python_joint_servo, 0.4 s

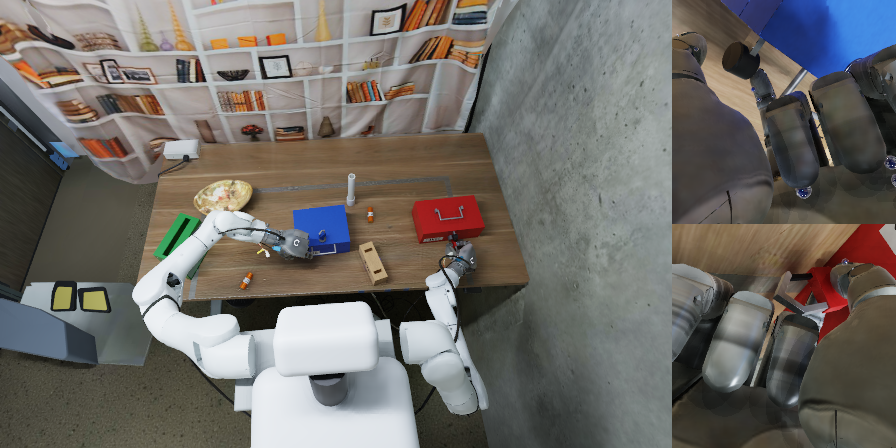R joints -85 -23 10 -119 6 -47 -36, 437 -494 37, 66 10 -75, 0 99 13, 5, tips -49 -153 230, -49 -164 229, -27 -142 136, -6 -143 132, 16 -145 129. L joints 8 58 60 -102 77 -60 12, 418 93 79, 26 1 -97, 6 -100 0, 38, tips -50 146 227, -49 193 228, -21 153 127, 0 156 123, 20 157 118. Camera -143 -14 1345, 47 -3 -88, -8 -100 -1
right.servo_j([-1.486, -0.407, 0.183, -2.085, 0.100, -0.823, -0.624])
right.gripper.move(0.005)
right.move_thumb(-0.049, -0.153, 0.230)
right.move_index(-0.049, -0.164, 0.229)
right.move_middle(-0.027, -0.142, 0.136)
right.move_ring(-0.006, -0.143, 0.132)
right.move_little(0.016, -0.145, 0.129)
left.servo_j([0.142, 1.012, 1.049, -1.782, 1.339, -1.052, 0.204])
left.gripper.move(0.038)
left.move_thumb(-0.050, 0.146, 0.227)
left.move_index(-0.049, 0.193, 0.228)
left.move_middle(-0.021, 0.153, 0.127)
left.move_ring(0.000, 0.156, 0.123)
left.move_little(0.020, 0.157, 0.118)

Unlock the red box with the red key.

right.servo_j([-1.460, -0.402, 0.365, -2.129, 0.313, -0.951, -0.403])
right.gripper.move(0.000)
right.move_middle(-0.027, -0.142, 0.137)
left.gripper.move(0.040)
